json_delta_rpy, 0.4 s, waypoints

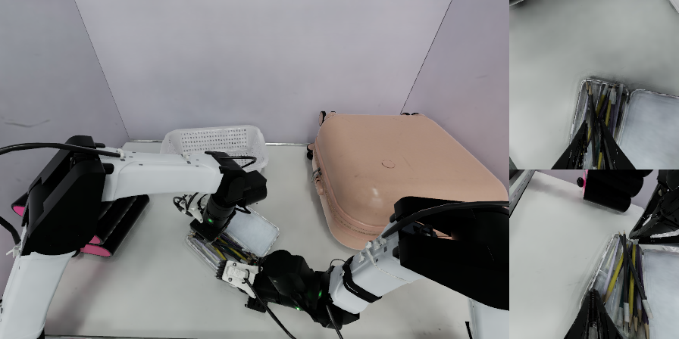R 171 52 26, 37 80 -48, 92 -24 31, 0. L 271 129 62, 16 33 -93, 88 -48 -2, 14. Camera -88 6 601, 75 0 -66, 2 -100 2

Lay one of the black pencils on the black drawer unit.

{"right": {"position": {"x": 0.1, "y": -1.1, "z": -1.9}, "rotation": {"roll": -1.3, "pitch": 0.5, "yaw": 0.4}}, "left": {"position": {"x": 8.5, "y": 30.6, "z": -13.5}, "rotation": {"roll": 2.6, "pitch": -1.2, "yaw": 1.9}, "grip": 0.14}}
